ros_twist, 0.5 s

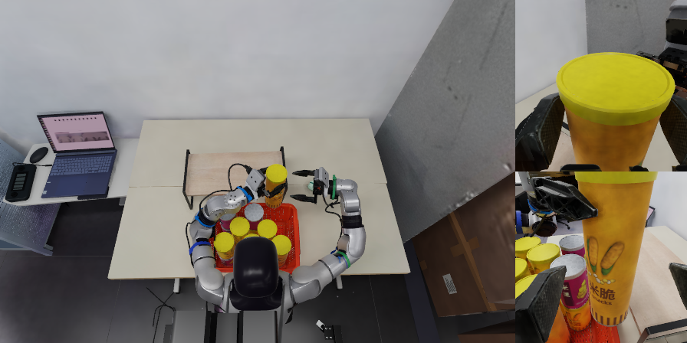R 318 -133 313, 17 97 -15, 99 -17 0, 80. L 332 -72 349, 56 -83 -6, -83 -56 0, 67. Camera -129 11 1174, 50 -2 -86, -3 -100 1

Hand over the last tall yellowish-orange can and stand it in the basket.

right_twist: {linear: {x: 0.017, y: 0.091, z: -0.006}, angular: {x: 0.00, y: 0.00, z: -0.01}}
right_gripper: {position: 0.080}
left_twist: {linear: {x: 0.001, y: 0.001, z: 0.000}, angular: {x: 0.00, y: 0.00, z: 0.00}}
left_gripper: {position: 0.054}
